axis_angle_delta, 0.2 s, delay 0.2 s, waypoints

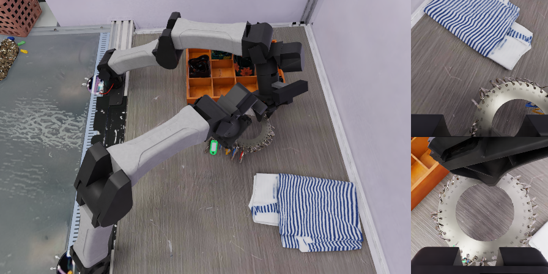R 375 -14 103, 34 32 -88, 65 -76 -2, 11. L 495 65 103, 17 -57 -81, -90 -42 11, 27. Camera 291 -361 832, 3 45 -89, 100 -7 0

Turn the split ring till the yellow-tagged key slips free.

right position: -0.2 -0.2 0.0; rotation: -0.79 0.59 -0.15 0.6; gripper: 1.2
left position: 0.1 1.0 -1.4; rotation: 0.81 0.53 0.26 2.3; gripper: 0.0
